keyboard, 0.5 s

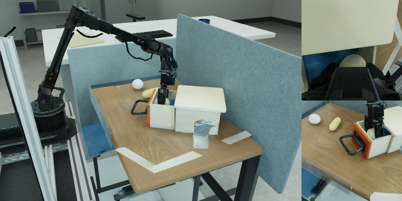R 37 389 720, -9 90 -43, -16 -43 -89, 45. Camera 471, 0 47 88, 100 0 0

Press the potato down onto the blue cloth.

> r3 z3
